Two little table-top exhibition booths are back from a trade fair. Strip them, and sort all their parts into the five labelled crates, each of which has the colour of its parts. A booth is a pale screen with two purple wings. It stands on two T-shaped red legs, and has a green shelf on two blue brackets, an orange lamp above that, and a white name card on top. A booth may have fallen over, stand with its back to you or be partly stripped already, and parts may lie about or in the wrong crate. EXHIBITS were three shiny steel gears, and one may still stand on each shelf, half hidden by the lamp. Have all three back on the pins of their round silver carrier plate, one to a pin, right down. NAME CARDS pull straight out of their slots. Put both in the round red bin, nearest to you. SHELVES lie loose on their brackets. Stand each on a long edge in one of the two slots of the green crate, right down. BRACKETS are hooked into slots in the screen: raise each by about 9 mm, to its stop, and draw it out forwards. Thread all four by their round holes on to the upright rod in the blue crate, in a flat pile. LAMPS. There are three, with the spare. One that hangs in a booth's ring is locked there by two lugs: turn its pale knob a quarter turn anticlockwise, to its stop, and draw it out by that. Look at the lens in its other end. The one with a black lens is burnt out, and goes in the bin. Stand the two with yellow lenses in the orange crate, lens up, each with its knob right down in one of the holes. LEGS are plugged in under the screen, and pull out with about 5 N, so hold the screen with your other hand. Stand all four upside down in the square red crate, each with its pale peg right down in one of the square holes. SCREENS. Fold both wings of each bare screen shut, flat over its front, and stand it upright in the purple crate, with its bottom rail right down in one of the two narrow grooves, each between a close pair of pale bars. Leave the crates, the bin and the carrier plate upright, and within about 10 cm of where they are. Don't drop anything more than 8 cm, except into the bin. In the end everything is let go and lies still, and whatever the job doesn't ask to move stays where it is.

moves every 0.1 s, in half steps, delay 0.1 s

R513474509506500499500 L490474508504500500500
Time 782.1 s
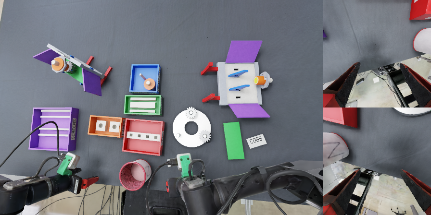C577 R488656211477597491597523511084 L402657214525597505595476479084

R526450514508502498500 L480448513506500502500
R542422539518502497500 L465418540515500502500
R554404560528502497500 L459402561522500502500
R561400584537502495500 L456396581528498504500
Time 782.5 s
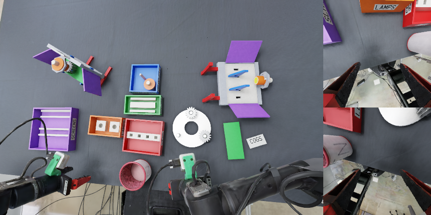C577 R495641217479598503597520515084 L396641221525596514595479477084

R560400595541504495500 L456400591532498506500
R561406605544504495500 L456406602535498505500
R562412608544504495500 L457412608536496504500
R563420614544508495500 L454420613536494504500
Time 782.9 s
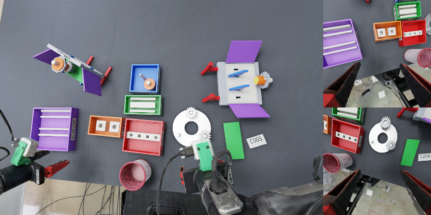C577 R504626233482595525597513522084 L389625238523592532595486473084

R562424618545508496500 L456428617535494505500
R561434620545508496500 L458438618536494504500
R561444617545508496500 L463446618536496504500
R551466592535508496500 L465464596528496504500
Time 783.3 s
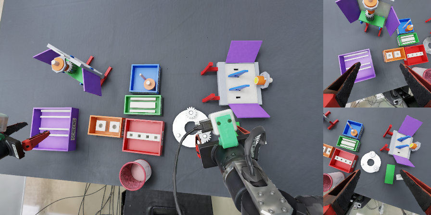C577 R515613257485583554597502523084 L382613261519582554596496473084

R542484567524506499500 L473480575519498503500
R525498532510504499500 L487492539509500501500
R515506507 L495500511
R504506498
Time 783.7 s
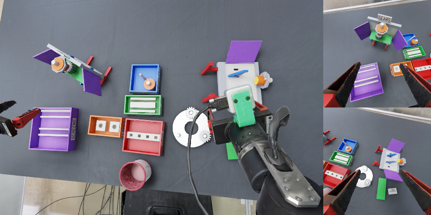C577 R519610266487576563598498521084 L378610271517577562597499474084

R503504499
R503504499
hold
hold
hold
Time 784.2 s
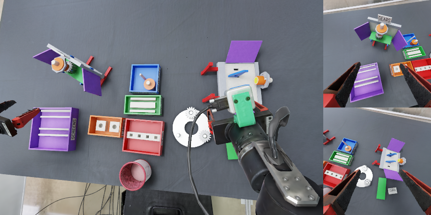C577 R520610266487577563598499521084 L378610271517576562597499474084

hold
hold
L507498519490486496460
L513498535479474492460
L529494563468464487460
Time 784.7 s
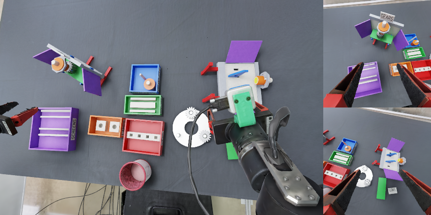C577 R520610266488577563598499521084 L378611273514581557598494484051

L534492576461452483465
L540488587459448483478
L541490585457448482492
L540490587457446482500
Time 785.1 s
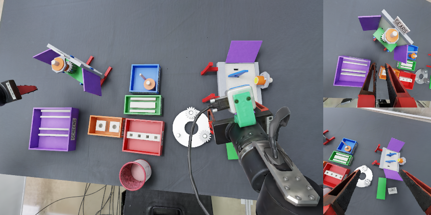C577 R520610266488577563598499521084 L383610289509594534595482526017

L539492584454446483500
L540492582454446483500
L541494581455446481500
L539496572459452483500
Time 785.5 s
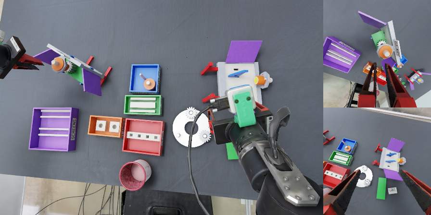C577 R520610266488577563598499521084 L388609305514599506573485567017

L537498564462458485500
L535498546471470489500
L530502531481480493500
L520504513489490495500
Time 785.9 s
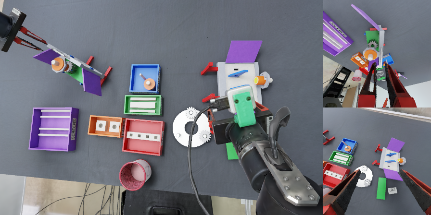C577 R520610266488577563598499521084 L392608316523597492553494585017

L513504501
L509502494
L506502494
L506502494
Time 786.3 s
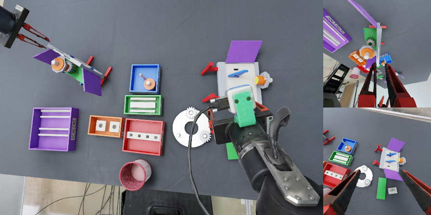C577 R520610266488577563598499521084 L392608317524597491552495586017

L506502494
L505502496
L504500498
hold
hold
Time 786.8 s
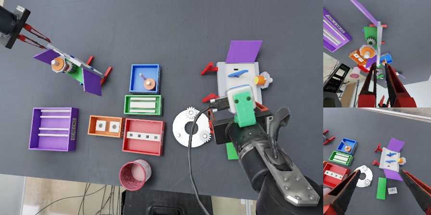C577 R520610266488577563598499521084 L393609316524597490552496585017

hold
L499518497
L499536494502498501500
L501552491
L501556491
L502544497
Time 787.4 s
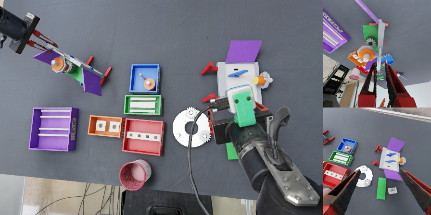C577 R520610266488577563598499521084 L395616315524597490552496585017

L506532499502500501500
L503514502
L500506500
L498500503502500501482
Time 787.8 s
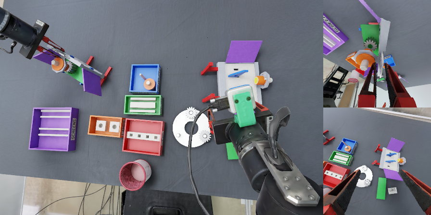C577 R520610266488577563598499521084 L396620314523597490552496585017

L498500503502500501482
L495500504502500501495
L496500502
hold
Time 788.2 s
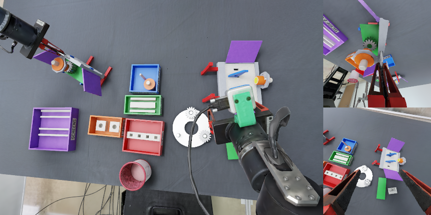C577 R520610266488577563598499521084 L396620314523597490552496585002

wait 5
R508518479491512506468 L497474498
R519536460483524513468 L496448495501500498498
R534560436472538518480 L516438456500516493498
R543578418463550521500 L538436422501530491498
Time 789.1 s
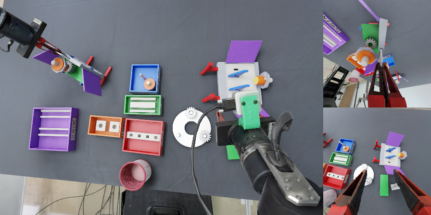C577 R524618259491583555599512498053 L398613309524597489559494581002

R550586418461558520500 L554464390502540489498
R553588425459560519500 L561484378501546487498
R552588436460560517500 L560504372501548487498
R553584451461564516500 L560516372500548488498
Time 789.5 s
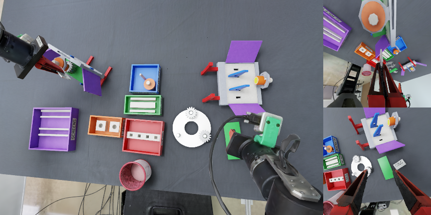C577 R534634246498594534585519452052 L411611286526595484580488558002

R549582465463564514500 L564522370500548488499
R546578477464562512500 L567528369499548487499
R544572490466562509500 L567530369500550488498
R542568501467560507500 L566530371499550490498
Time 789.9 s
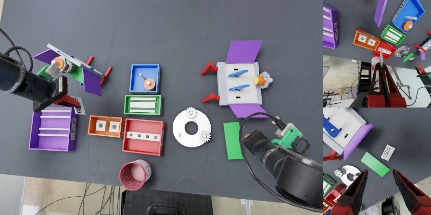C577 R545649242501599510551508415052 L423616261527593476594481529002

R527554510475546506500 L569532369498550489498
R517540511483534504500 L569534369499550487498
R503520507492516502500 L566540367499548490498
R496508502 L565546368499548490498
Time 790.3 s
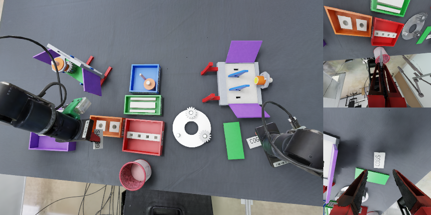C577 R549655243500600500532500405052 L434622241525592471597474500002

R490502501 L563556372498548489499
R493502500 L561564375496546491499
R493502500 L543564406496534495498
R496502500 L530560434495522497498
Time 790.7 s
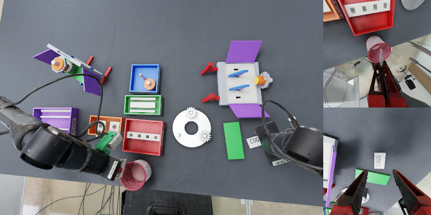C577 R548655243500600500532500405052 L446634220521591465591468473002

R496500500 L512536467497510498498
L502512482
L500500496
hold
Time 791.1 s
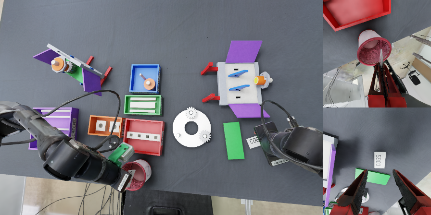C577 R548655243500600500533500405052 L447639215521590463589467470002

hold
L498506503
L495512511499500502498
L496510510498498503514
L498504503499498502514
